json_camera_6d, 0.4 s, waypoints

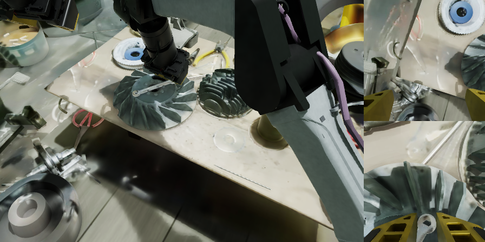R -22 -106 641, 17 38 91, 86 39 -33, 18. L -258 -193 519, 6 20 98, 98 15 -9, 71. Camera 475, 3 -65 -76
{"right": {"position": [-0.022, -0.106, 0.641], "rotation": [0.478, -0.839, 0.260, 0.861, 0.389, -0.328], "gripper": 0.018}, "left": {"position": [-0.258, -0.193, 0.519], "rotation": [0.162, -0.968, 0.191, 0.985, 0.147, -0.090], "gripper": 0.071}}

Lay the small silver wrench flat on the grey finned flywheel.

{"right": {"position": [-0.021, -0.106, 0.641], "rotation": [0.478, -0.840, 0.256, 0.861, 0.390, -0.327], "gripper": 0.031}, "left": {"position": [-0.258, -0.193, 0.519], "rotation": [0.162, -0.968, 0.192, 0.985, 0.147, -0.090], "gripper": 0.071}}
